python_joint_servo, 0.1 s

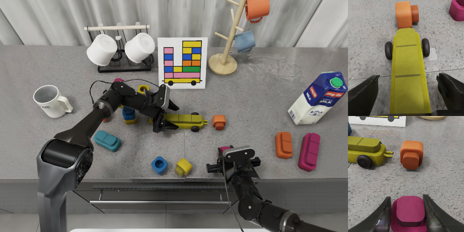R joints 44 73 -20 67 -39 -43, 292 -172 44, 90 10 -42, 13 -99 3, 38. L joints -19 126 -102 -62 67 104, 420 -6 41, 0 -82 -58, -100 5 -7, 64. Camera -3 5 697, 55 -1 -84, 0 -100 1
right.servo_j([0.771, 1.281, -0.352, 1.170, -0.678, -0.751])
right.gripper.move(0.038)
left.servo_j([-0.330, 2.195, -1.777, -1.084, 1.162, 1.819])
left.gripper.move(0.064)

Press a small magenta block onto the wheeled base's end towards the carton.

right.servo_j([0.766, 1.287, -0.345, 1.160, -0.694, -0.704])
right.gripper.move(0.037)
left.servo_j([-0.334, 2.212, -1.764, -1.089, 1.141, 1.823])
